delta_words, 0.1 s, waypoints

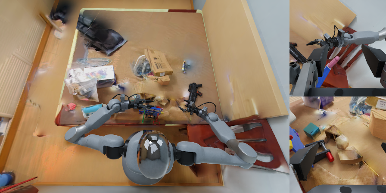R 368 1155 321, -72 41 56, 66 13 74, 98. L 71 914 249, 100 5 5, 7 -58 -81, 57. Camera 1454, 1 95 32, 100 -1 0

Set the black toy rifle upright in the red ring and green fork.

R right 40 down 43 away 19 tipnear 4 cw 12 tipright 1 open 1 L right 44 up 16 away 3 tipnear 2 ccw 3 tipleft 5 close 1
